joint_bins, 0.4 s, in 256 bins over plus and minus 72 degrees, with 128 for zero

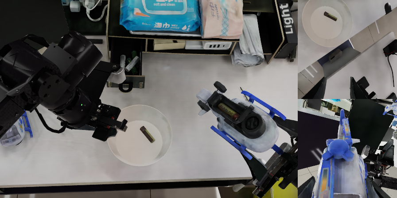R joints -28 24 21 6 -71 163, 215 -228 280, 72 69 0, -65 68 -34, 68. L joints -41 97 107 -84 17 -14, 238 42 242, -3 -41 -91, -47 -80 37, 33. Camera -5 -2 849, 45 -6 -89, -4 -100 5

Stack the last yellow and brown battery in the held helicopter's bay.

129 128 127 130 129 129 83 122 133 129 128 118 179 99
